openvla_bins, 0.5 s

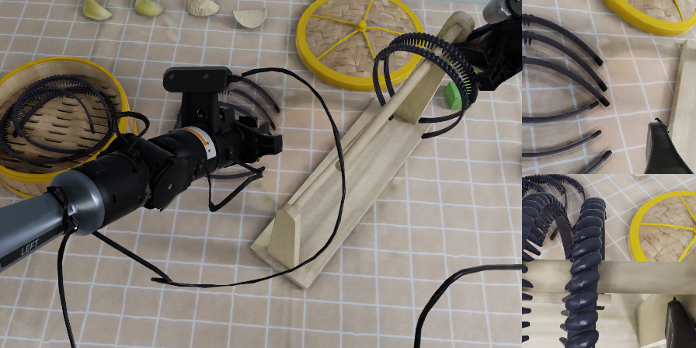R 250 -159 741, -61 -11 78, 61 -69 38, 11. L -12 -57 756, 46 -24 85, 89 8 -46, 23. Camera 753, 0 -50 -86

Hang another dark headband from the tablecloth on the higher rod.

128 128 128 128 128 128 16 110 135 134 82 119 72 61
